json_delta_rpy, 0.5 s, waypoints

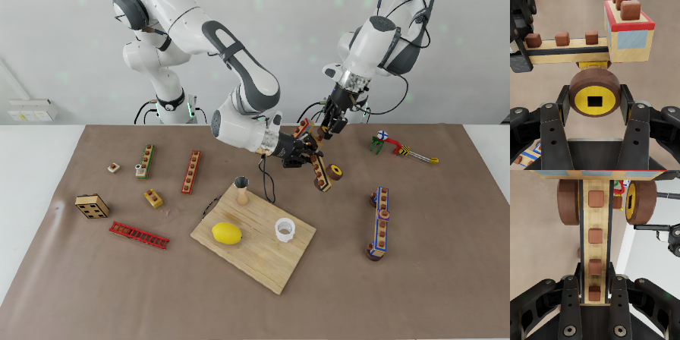R 465 153 170, -5 86 -50, -18 49 86, 32. L 377 192 196, 17 -24 -96, -99 -3 -16, 52. Camera 1043 -50 897, -59 1 -81, 1 100 1

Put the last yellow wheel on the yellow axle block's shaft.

{"right": {"position": {"x": 0.1, "y": 0.1, "z": 0.1}, "grip": 0.00}, "left": {"position": {"x": 2.3, "y": -4.9, "z": -5.9}, "rotation": {"roll": 0.0, "pitch": -0.1, "yaw": 0.0}, "grip": 0.13}}
